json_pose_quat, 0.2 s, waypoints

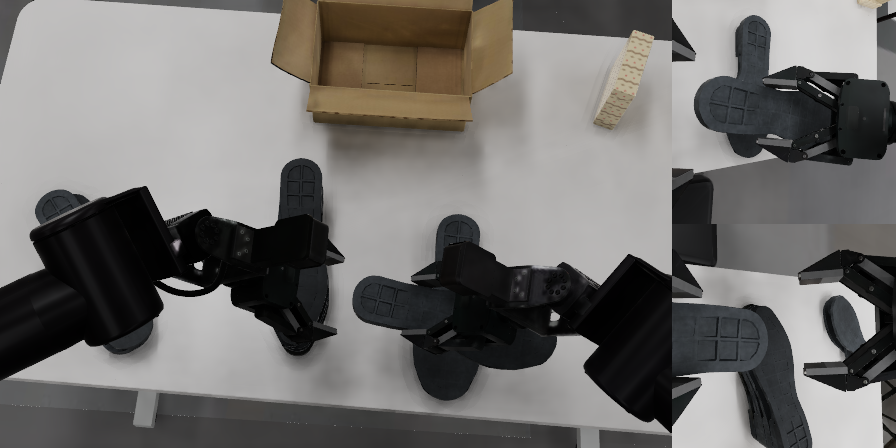R 413 -50 147, 4 71 -70, 100 -5 1, 60. L 404 52 174, 4 -70 -71, -100 -5 -1, 79. Camera 142 6 1094, 36 5 -93, 15 -99 0
{"right": {"position": [0.413, -0.050, 0.147], "rotation": [0.262, -0.666, -0.639, -0.282], "gripper": 0.060}, "left": {"position": [0.404, 0.052, 0.174], "rotation": [0.261, 0.670, -0.637, 0.279], "gripper": 0.079}}

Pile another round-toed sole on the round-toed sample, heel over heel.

{"right": {"position": [0.420, -0.060, 0.139], "rotation": [0.245, -0.708, -0.590, -0.302], "gripper": 0.027}, "left": {"position": [0.406, 0.082, 0.177], "rotation": [0.236, 0.717, -0.583, 0.301], "gripper": 0.080}}
